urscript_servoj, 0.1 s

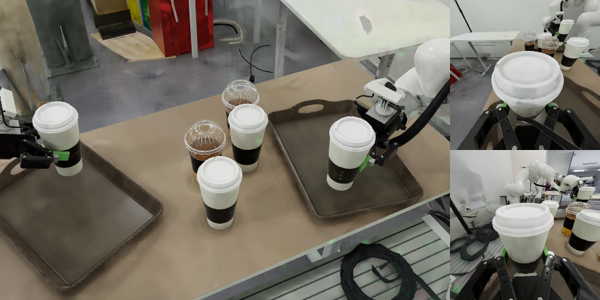R joints 83 -51 -89 -149 28 118 -120, 332 -212 132, -32 93 -19, 95 32 1, 73. L joints -110 -54 110 -101 -17 116 106, 636 354 131, 2 -91 -42, -100 -2 -1, 73. Camera -168 309 826, 65 -29 -71, -41 -91 0
servoj([1.4414, -0.8905, -1.5569, -2.6085, 0.4830, 2.0581, -2.0861]) # right
rq_move(30) # right
servoj([-1.9196, -0.9375, 1.9161, -1.7616, -0.3023, 2.0213, 1.8464]) # left
rq_move(31) # left

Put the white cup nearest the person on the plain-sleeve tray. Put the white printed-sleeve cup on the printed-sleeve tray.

servoj([1.4484, -0.8928, -1.6526, -2.5455, 0.3897, 1.9159, -2.1034]) # right
rq_move(32) # right
servoj([-1.9327, -1.0340, 1.9454, -1.6244, -0.2056, 1.9101, 1.8309]) # left
rq_move(32) # left
